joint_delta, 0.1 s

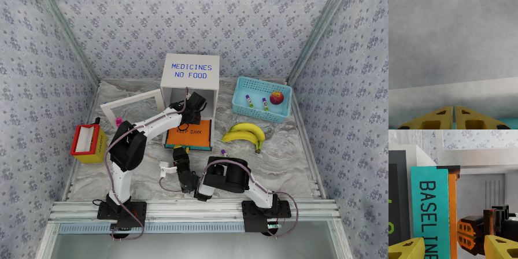R joints 76 128 44 84 60 -90, 245 73 104, 96 28 0, 1 0 100, 43. L joints -42 117 92 -35 -17 -26, 416 11 111, 55 -9 -83, -16 -99 0, 0. Camera -161 -1 978, 50 0 -86, -1 -100 0

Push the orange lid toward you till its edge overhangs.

R500500500500500500499 L504497485527500504500
